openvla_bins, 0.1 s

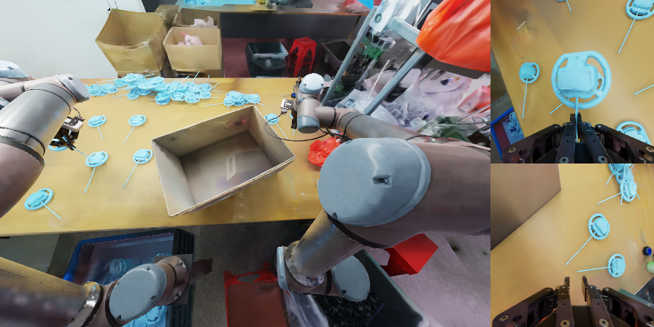R 268 -220 816, 11 19 98, 32 -94 14, 23. L -765 -74 651, -23 62 75, 43 -62 65, 5. Camera 755, 3 -51 -86

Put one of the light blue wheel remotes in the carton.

123 124 143 131 136 153 67 150 123 121 132 121 115 0
